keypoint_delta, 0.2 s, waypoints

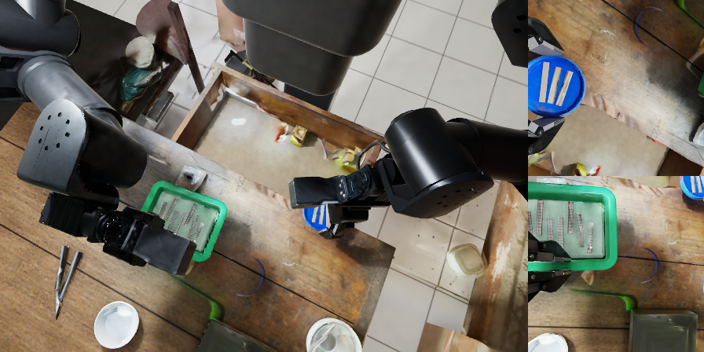R -186 589 45, 21 97 -9, -35 -1 -94, 11. L 124 641 119, -29 96 -3, -6 1 100, 80. Camera 691, 0 96 30, 100 0 0

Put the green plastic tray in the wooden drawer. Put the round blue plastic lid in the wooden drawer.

R517502569497500491504501512 L516502567500498484498501525
